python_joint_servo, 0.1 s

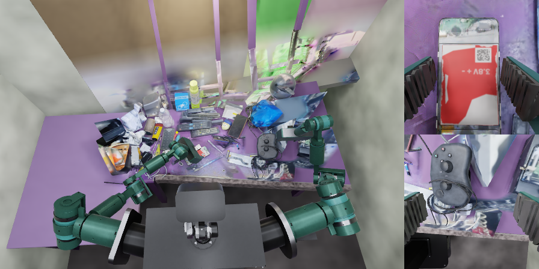R joints -76 61 114 -121 31 128 10, 440 -451 255, 26 0 -97, -1 -100 -1, 80. L joints 42 103 -43 -33 -34 50 15, 484 15 28, 21 -42 -88, -89 -45 0, 62. Camera -119 -9 1429, 46 0 -89, -4 -100 -2
right.servo_j([-1.323, 1.062, 1.991, -2.118, 0.544, 2.234, 0.177])
right.gripper.move(0.080)
left.servo_j([0.738, 1.796, -0.754, -0.580, -0.597, 0.876, 0.262])
left.gripper.move(0.062)

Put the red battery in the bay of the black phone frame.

left.servo_j([0.747, 1.792, -0.753, -0.594, -0.588, 0.870, 0.258])
left.gripper.move(0.072)
